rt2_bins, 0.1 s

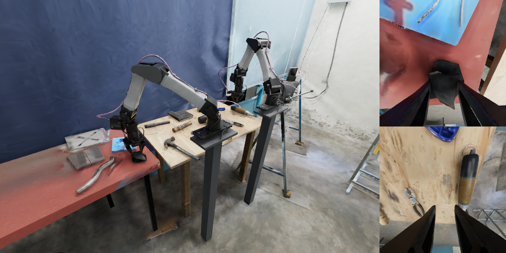R 329 -346 120, -1 0 -100, 5 -100 0, 33. L 291 524 48, -1 1 -100, -7 -100 0, 47. Camera -487 746 646, 69 -52 -50, -60 -80 0

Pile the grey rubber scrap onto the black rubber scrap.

0 128 128 128 128 128 128 159 128 128 128 128 128 128 251
